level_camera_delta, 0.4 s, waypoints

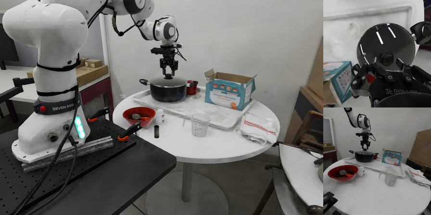R 43 326 1253, -1 100 -2, -72 1 70, 71. Camera 482, 0 40 91, 100 0 0

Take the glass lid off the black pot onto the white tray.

R500501499501500499460
